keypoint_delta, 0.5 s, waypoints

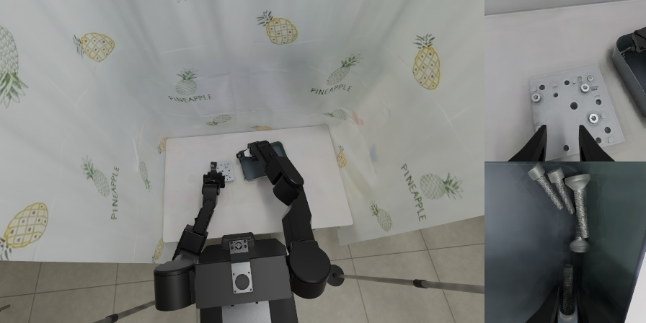R 47 1276 600, -6 95 31, -25 -32 91, 14. L -147 1160 436, 5 67 74, 100 0 -7, 25. Camera 1292, -1 92 40, 100 2 0

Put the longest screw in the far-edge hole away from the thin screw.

R500499500497496513504505488 L500500500505500499496500500
